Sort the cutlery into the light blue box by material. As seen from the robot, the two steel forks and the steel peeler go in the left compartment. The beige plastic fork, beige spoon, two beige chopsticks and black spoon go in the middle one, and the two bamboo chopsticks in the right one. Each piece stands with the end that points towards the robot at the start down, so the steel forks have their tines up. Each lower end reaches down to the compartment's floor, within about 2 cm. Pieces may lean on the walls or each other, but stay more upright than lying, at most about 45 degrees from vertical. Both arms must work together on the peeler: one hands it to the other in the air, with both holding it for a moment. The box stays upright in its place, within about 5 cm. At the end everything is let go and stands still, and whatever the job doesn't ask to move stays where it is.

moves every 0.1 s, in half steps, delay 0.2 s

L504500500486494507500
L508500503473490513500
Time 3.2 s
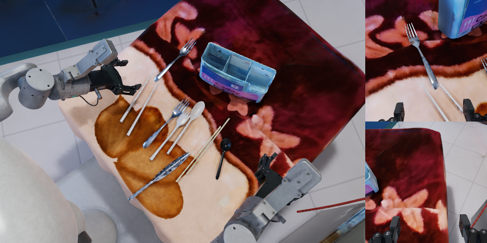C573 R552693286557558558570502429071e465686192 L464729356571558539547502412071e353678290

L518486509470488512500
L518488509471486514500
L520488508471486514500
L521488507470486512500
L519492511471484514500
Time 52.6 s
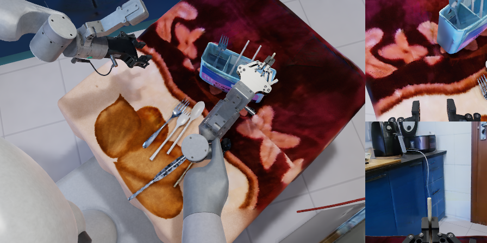C573 R548695349566487574575505434003e504671226 L474711363561574529542500409033e359642360

R499564498497502504499
R507544514486502507499
R513530527478500511499
R515512531480500510499
R508502521490500507499
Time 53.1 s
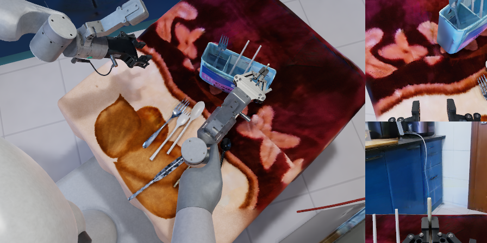C573 R549709351567498574574502433003e499674230 L474711363561574529542500409033e359642360

R504500518494500505499
R506506517492500506499
R506504517491500504499
R509502514491500504499
R506504513491500504499
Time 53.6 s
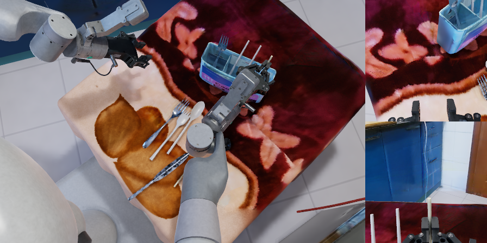C573 R551710356567508574574500433003e501671233 L474711363561574529542500409033e359642360

R506502513491500504499
R505502515494500505499
R503498512
R500500504
hold
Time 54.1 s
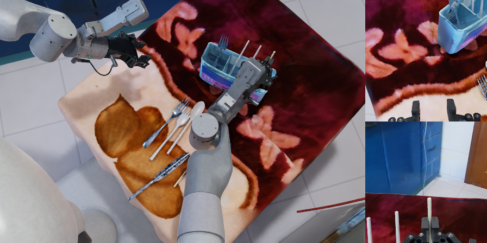C573 R553711359566515573574498433003e502670235 L474711363561574529542500409033e359642360

hold
hold
R500502500498500501517
R500500500498500501517
R500498500500500500513
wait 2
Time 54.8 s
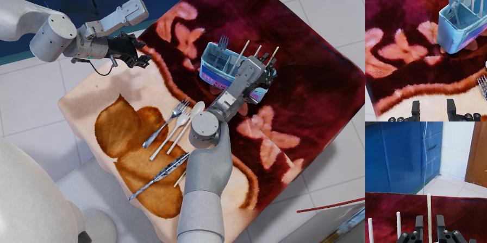C573 R553711359566516573575498433018e502670235 L474711363561574529542500409033e359642360

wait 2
R481490478
R462482458
R450482447
R463490465
R463504465489498510500
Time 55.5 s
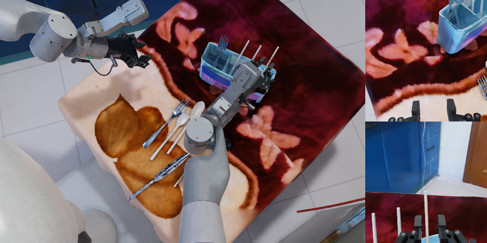C573 R548708352567516573574498433018e504670228 L474711363561574529542500409033e359642360

R454512456481498516500
R459508458485498514500
R467518465482500518500e499504467
R468532467476500523500e497504475
R468534467473500527500
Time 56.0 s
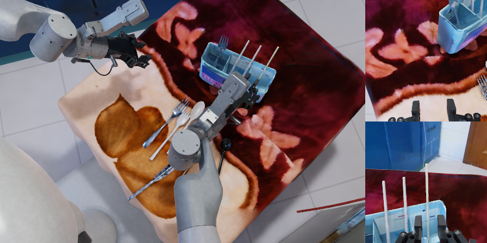C573 R539711342564533570575497434018e507670218 L474711363561574529542500409033e359642360

R470534466472498525500
R471530468474498524500
R471530468472500525500
R471530468472500525500
R470530470474500524500
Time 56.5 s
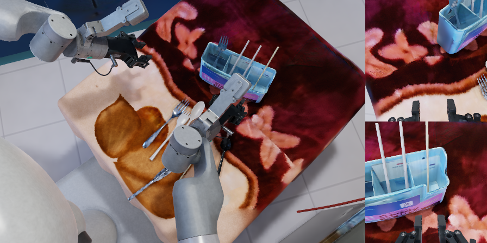C573 R531722332552564556575497434018e507670215 L474711363561574529542500409033e359642360

R470530470475500526500
R470530470473498527500e487510515
R474532470472500525500e485512520
R469536468472500525500
R471534472476500523500
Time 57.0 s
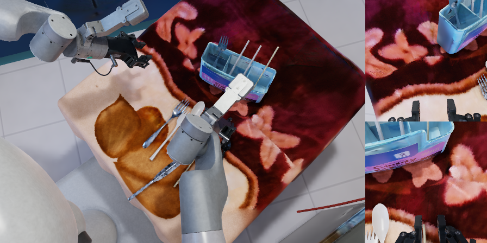C573 R523730324534587537576498436018e506670218 L474711363561574529542500409033e359642360

R480524477480500519500
R482520482483500515500
R491510491491500509500
R493508495492500506500e515484513
R491512491490500507500e521478512
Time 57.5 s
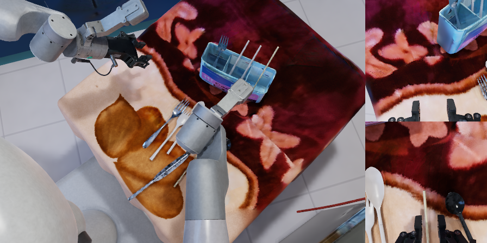C573 R518736318519596521577499436018e505671222 L474711363561574529542500409033e359642360

R497510490491500504500
R497510488492500506500
R493510490492500506500
R492510493492500506500e521474512
R490508494493500508500e527468514
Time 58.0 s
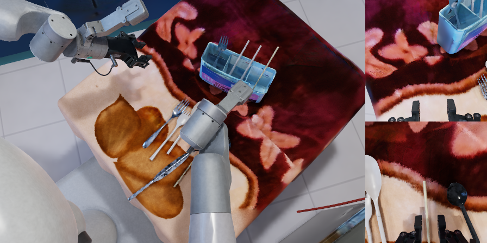C573 R516739315513598514577499436018e508668225 L474711363561574529542500409033e359642360

R506502495
R504502498
hold
hold
R496528495490496507500
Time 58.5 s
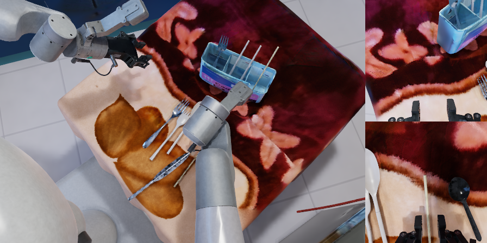C573 R514740314510599511577499436018e511664228 L474711363561574529542500409033e359642360

R490556494480492514500
R492554497486494511500
R496542500494498505500e505482529
R501526497e514478515
R506510499
R501506502500500500489
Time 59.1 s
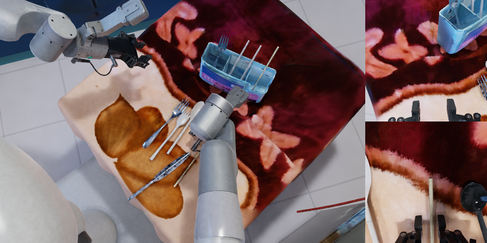C573 R513751313502600502579499439018e510663234 L474711363561574529542500409033e359642360

R498510501500500500489
R500506500499500498486
R497504499500500500494e506490504
Re506490504
hold
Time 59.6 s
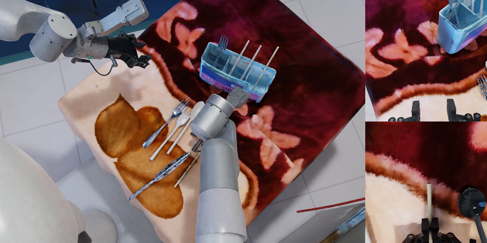C573 R513752313502600502579499439003e511662235 L474711363561574529542500409033e359642360

hold
R500482500
R500462500
R500448504
R502446504
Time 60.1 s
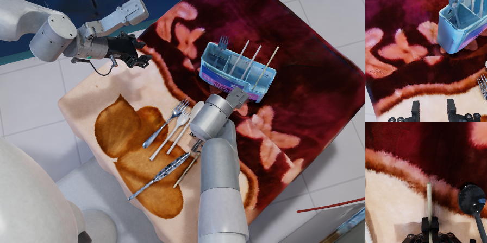C573 R513749313502600501579499439003e512660234 L474711363561574529542500409033e359642360

R502466504e518474500
R503486505e513480505
R503498501
hold
hold
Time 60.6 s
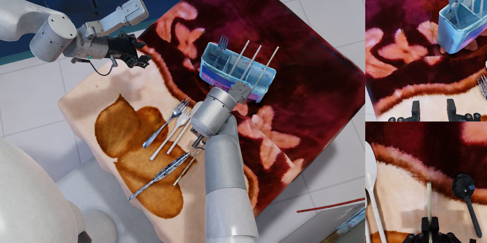C573 R513742313503600502579499439003e516656232 L474711363561574529542500409033e359642360

R511476513513500489498
R522450523524502481498
R526438525530502479498
R524440526532502478498
R520442523530502479498e519482462
R519442522530500479498e516480465
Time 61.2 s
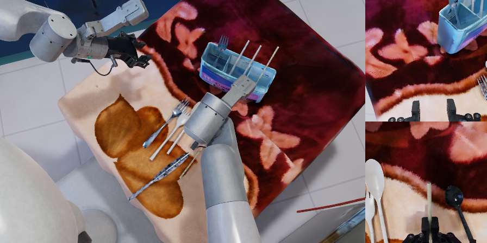C573 R519731318518596521578499438003e519654226 L474711363561574529542500409033e359642360

R527438524528500475498
R525440524529502477499
R523440524530502479499
R521444521530500479499
R521444521529500477499
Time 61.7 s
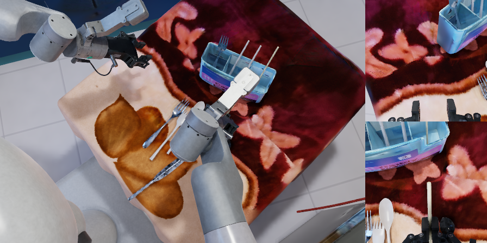C573 R526715325537581544577500436003e521652218 L474711363561574529542500409033e359642360

R521446521527502478499
R519444522528502480499
R519444522530502479499
R521446521529502477499
R521448521527502478499
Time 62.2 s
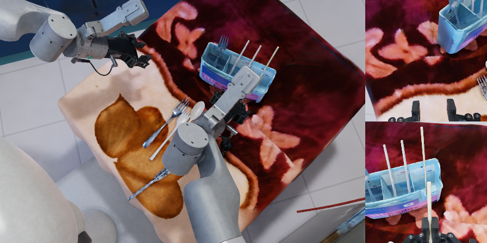C573 R532699331553557563575501434003e521652213 L474711363561574529542500409033e359642360

R523448524528500480498e490518494
R526450525528502480499e488522497
R533458526528504480499
R532458533529502477499
R542476540527502478499
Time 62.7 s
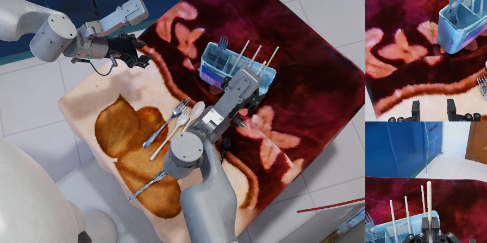C573 R539685338563526573575504434003e519655213 L474711363561574529542500409033e359642360

R546494549526502481499
R535504534516502488499
R522534523507502492499
R521556521507500492499
R517562516506500495499e465538528
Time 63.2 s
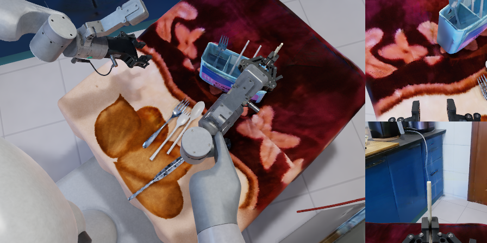C573 R549682347566502575575506434003e516660220 L474711363561574529542500409033e359642360

R507564505e467538518
R501572497
R498566496
R497566499496500502499
R498568501496500502499
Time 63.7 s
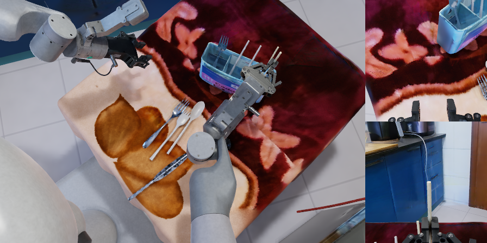C573 R551698348567498575575506434003e509666225 L474711363561574529542500409033e359642360

R498560501495500503499
R504546513486500507499
R510534524480500510499
R511520528482500509499
R509508518489500505499
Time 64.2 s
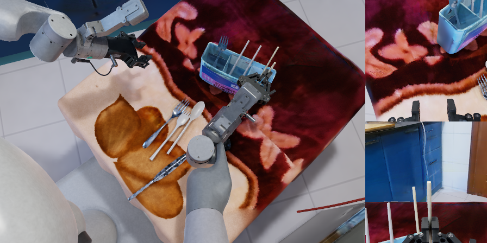C573 R551711350566509574575503433003e506669229 L474711363561574529542500409033e359642360

R507506514491500504499
R509510514489500505499e496500511
R507508514491500504499
R506508513493500504499
R503510512491500504499
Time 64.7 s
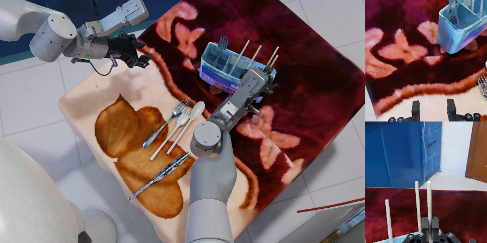C573 R554714354566519573574500433003e506667233 L474711363561574529542500409033e359642360

R506506513491500504499
R506506513493500504499
R504504509
R502500504
hold
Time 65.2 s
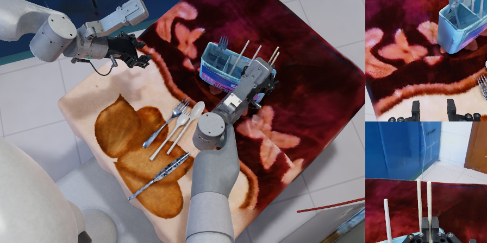C573 R554717357565526572575498433003e506666235 L474711363561574529542500409033e359642360

hold
hold
R501500502498500501517
R501500502498500501517
R501498502500500500513
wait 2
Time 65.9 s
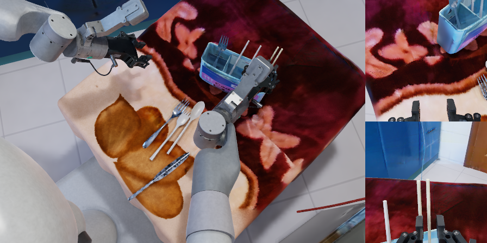C573 R555717357565527571575497433018e506666234 L474711363561574529542500409033e359642360

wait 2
R481488478
R462478458
R452478448
R445490451492498506500
R440502454486498511500
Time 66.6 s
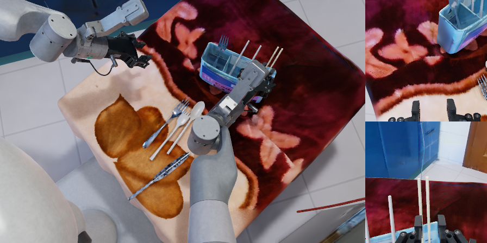C573 R549712351565526571574498433018e508666228 L474711363561574529542500409033e359642360

R445502460487498511500
R444516467483496515500e497508470
R442530473475496521500e493508481
R439532474471498523500
R442530477473496522500
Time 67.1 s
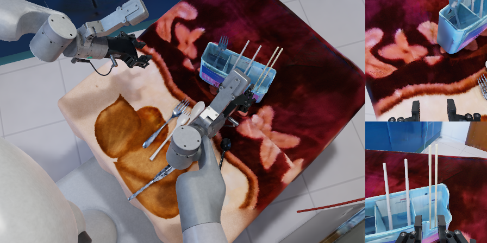C573 R535716341559546566576497435018e510666220 L474711363561574529542500409033e359642360

R439530481473496522500
R441528480473496522500
R438526483475496521500
R444526481475496521500
R441528480473496522500
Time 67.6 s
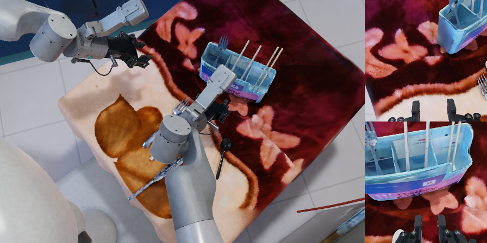C573 R520725335545572552578496438018e509668222 L474711363561574529542500409033e359642360

R443528479473496522500e476518523
R444528481473496522500e473518527
R440534478473498522500
R448530481474498519500
R456526483479498517500
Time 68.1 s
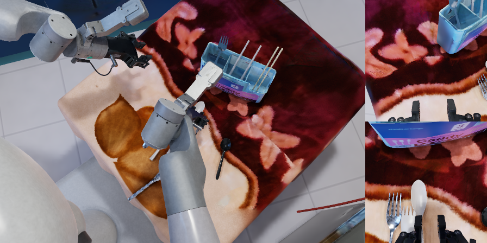C573 R504732329527591533581497442018e505670227 L474711363561574529542500409033e359642360

R467520487484498512500
R482512491490498507500e511486517
R486510494492500506500e517478516
R491510491491500504500
R489510492491498504500
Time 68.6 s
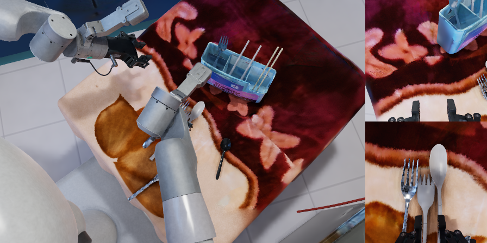C573 R495737326515597521583499443018e503670233 L474711363561574529542500409033e359642360

R486508494491498504500
R488508495493500504500e520472519
R488508495494500505500e527466518
R504506494494498501500
R499508494494498501500
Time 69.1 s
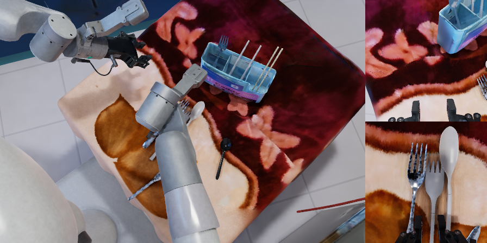C573 R491739325510598515583500444018e505666237 L474711363561574529542500409033e359642360

R496506495e510484511
Re511484508
R508500498
R504502498
hold
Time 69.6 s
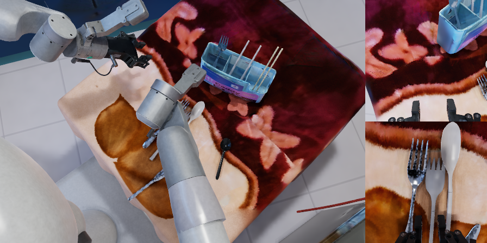C573 R491740324509599512584499445018e507663240 L474711363561574529542500409033e359642360

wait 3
R503526496490504507500
R504554494480506514500
R504552498483504511500
R503540501493502504500e493488528
R498524501e505486515
R504510500
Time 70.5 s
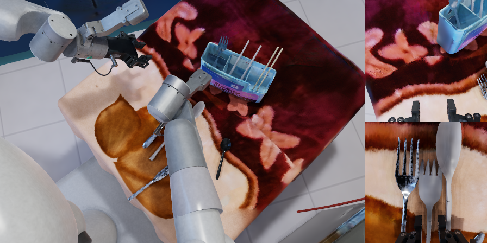C573 R491750323502600502582500442018e505663244 L474711363561574529542500409033e359642360

R499506503500500500490
R498508501501500502490
R498506501500500500486
R499502498500500500492
R499502498500500500494
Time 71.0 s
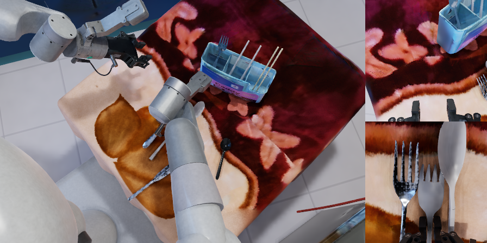C573 R491752323502600502582499442008e505661246 L474711363561574529542500409033e359642360

R499502498500500500494
R499502498500500500494
R499482498
R499462498
R500446504e522474500
R502444508e524470504
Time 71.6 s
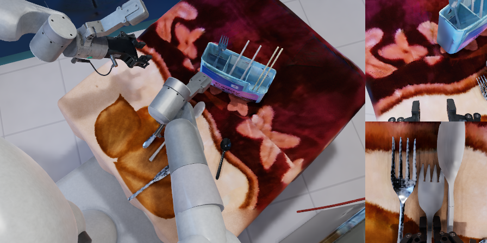C573 R491749322503600501582499442008e506660245 L474711363561574529542500409033e359642360

R505464506
R503486505
hold
hold
hold
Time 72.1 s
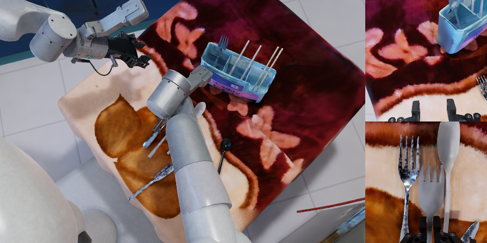C573 R492742323503600502582499442008e510657243 L474711363561574529542500409033e359642360

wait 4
R512480510512500492494
R526460521525500483494
R531450523532500480494
R530450521532500480494
R528450522531500481494e530474470
R528452522530500479494e528472475
R536448523531500476494
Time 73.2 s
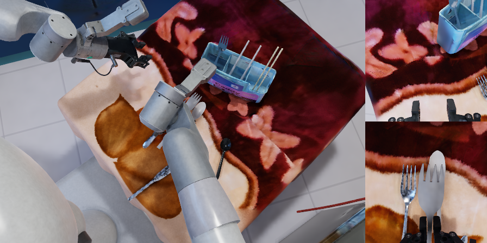C573 R498731329519594527581501441008e515655236 L474711363561574529542500409033e359642360

R529450519531500481494
R528452520531500481494
R529452519530500479494
R528454520531500481494
R528454520531500481494
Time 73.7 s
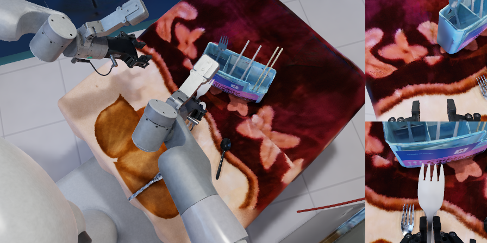C573 R507717335537577552581501441008e519652230 L474711363561574529542500409033e359642360

R527456518530502479494
R527456518531502481494
R527456518529500482494
R528456517528500480494
R530458521530500479494
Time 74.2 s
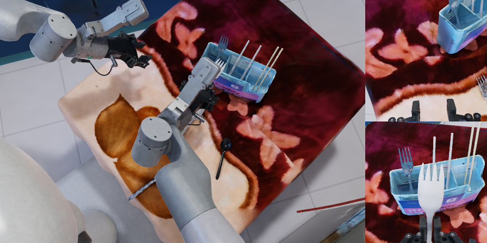C573 R515704341550551570581503441007e520652225 L474711363561574529542500409033e359642360

R535462521531502481494
R538466524531502481494e487524495
R539468525530502479494e482528500
R547486533527502482494
R554496543527502482494
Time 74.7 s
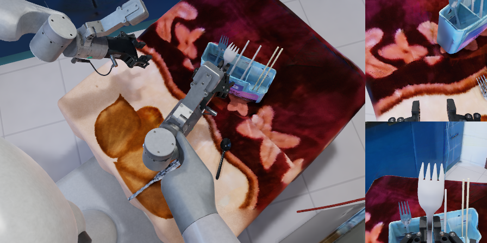C573 R524692348557519580581504441007e518655225 L474711363561574529542500409033e359642360

R541500529518502487494
R526530521510502493494
R523554524510500493494
R519558520508500494494
R507564510499502498494
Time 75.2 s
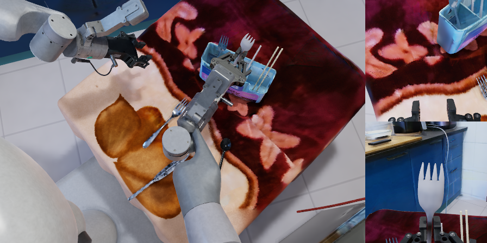C573 R534695356558499581581506442007e513661231 L474711363561574529542500409033e359642360

R499570507494502501494
R494560505e467530510
R501550506487500506494e481518502
R507546510481500511494
R508534512482500509494
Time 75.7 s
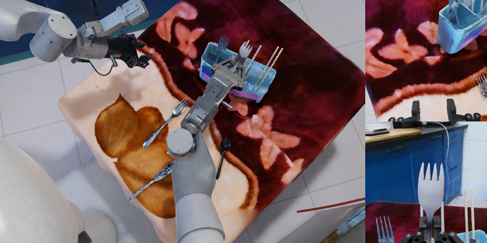C573 R534710358558504581581504441007e506666236 L474711363561574529542500409033e359642360

R504518509489500505494
R503514510491500504494
R504516509489500505494
R504514509489500505494
R504512507491500504494
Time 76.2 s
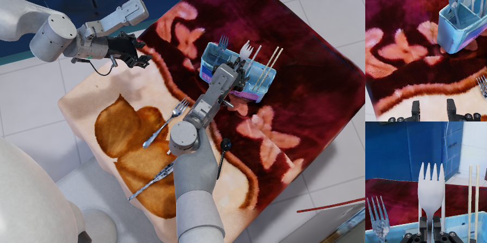C573 R535717360558518580581502441007e505666237 L474711363561574529542500409033e359642360

R504512507493500504494
R504512507493500504494
R504512507493500504494
R503506505
hold
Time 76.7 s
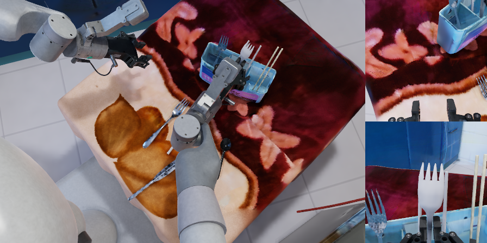C573 R536721362557526578581500441007e505665239 L474711363561574529542500409033e359642360

hold
hold
hold
R500500500498500501531
R500502500498500501531
R500498500500500500525
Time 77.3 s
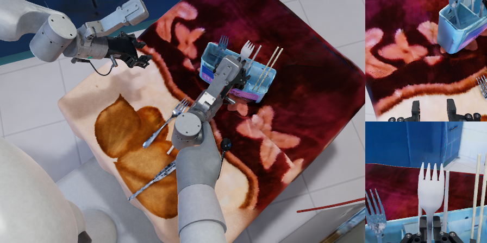C573 R536721362557527578581500441012e505665239 L474711363561574529542500409033e359642360

R500500500500502500507
hold
hold
hold
R484490477
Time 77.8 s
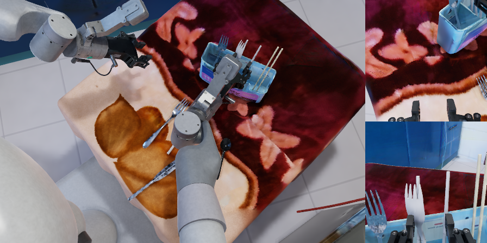C573 R536721362557527578581500441037e506665238 L474711363561574529542500409033e359642360

R468480453
R457478443
R467486460
R464498462488498508500
R454506451477498516500
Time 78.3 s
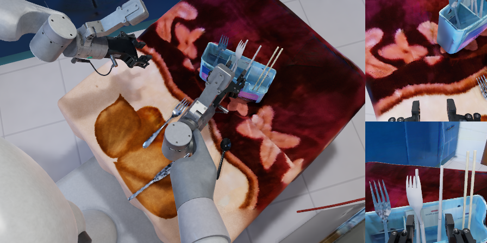C573 R530717353557527577580500440037e510664231 L474711363561574529542500409033e359642360

R465500464484498512500e512496465
R473506477483498515481e504500480
R471526476472500520481
R469524477468500522486
R471520481468500522500
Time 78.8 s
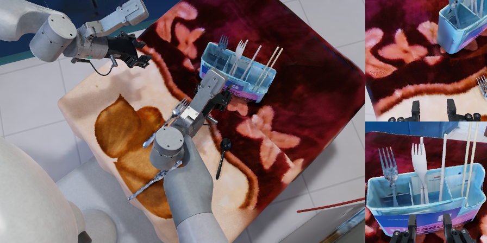C573 R522721344551551569581500441021e513663225 L474711363561574529542500409033e359642360

R471520481470500521500
R469520482471498523500
R469522482469498524500
R473522482470500521500e490504525
R473522482469500519500e486506527
